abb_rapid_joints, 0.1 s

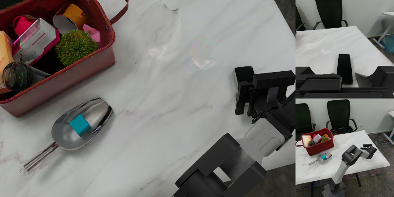R joints -84 124 79 -1 -46 -35, 154 -492 25, 77 -41 -49, -48 -88 -1, 74. Camera 1 -33 959, 31 -22 -93, -58 -81 0
MoveAbsJ [-84.5,123.6,79.5,-1.2,-46.5,-35.4], vmax, fine, tool0;
g_MoveTo 74.0;

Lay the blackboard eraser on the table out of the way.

MoveAbsJ [-89.2,113.8,76.8,-11.8,-49.9,-40.0], vmax, fine, tool0;
